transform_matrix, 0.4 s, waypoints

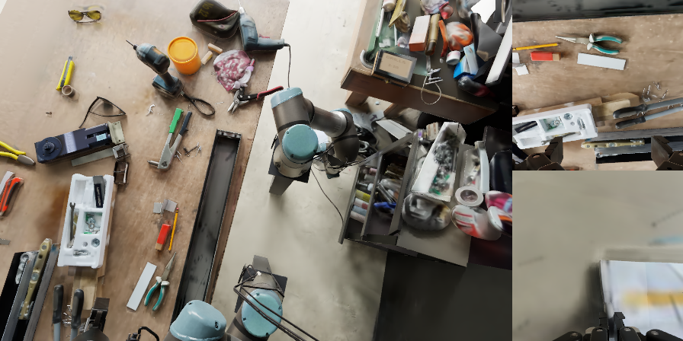R -244 -536 41, 25 7 -97, 29 -96 0, 9. L 377 328 1266, 45 3 -89, -2 100 2, 88. Camera 76 28 1942, 5 -19 -98, -97 -24 0
right matrix: 0.926 0.285 0.249 -0.244 0.276 -0.959 0.072 -0.536 0.259 0.002 -0.966 0.041; gripper: 0.009
left matrix: -0.895 -0.024 0.446 0.377 -0.012 1.000 0.028 0.328 -0.446 0.020 -0.895 1.266; gripper: 0.088

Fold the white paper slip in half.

right matrix: 0.925 0.284 0.251 -0.236 0.275 -0.959 0.072 -0.567 0.261 0.002 -0.965 0.117; gripper: 0.000
